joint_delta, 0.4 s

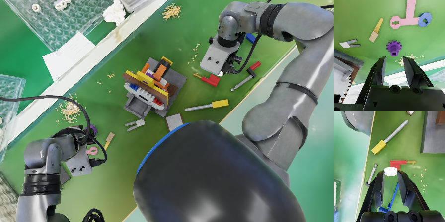R joints -53 -87 78 10 21 -21 66, 167 -261 92, -27 26 -93, 94 27 -20, 23. L joints -70 55 -62 7 89 -69 -13, 294 123 74, 21 -16 -97, 57 82 -1, 32. Camera 91 14 765, 14 -13 -98, -69 -72 0

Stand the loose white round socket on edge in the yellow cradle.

R438565394580498597590477 L500501500499500500500500
